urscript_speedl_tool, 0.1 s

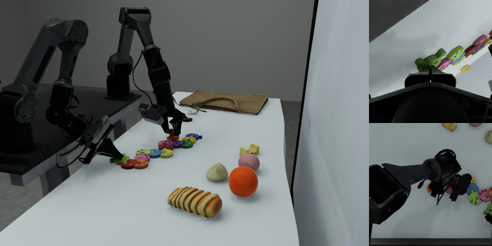R -208 435 899, 79 61 1, 42 -56 72, 0. L -48 415 1069, 17 97 19, 76 0 -64, 49. Camera 459, 0 34 94, 100 0 0

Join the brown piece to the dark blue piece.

speedl(in_tool([0.000, 0.000, 0.000, 0.00, 0.00, 0.00]), a=5) # right
rq_move(255) # right
speedl(in_tool([0.118, 0.046, 0.036, -0.27, -0.02, 1.19]), a=5) # left
rq_move(237) # left
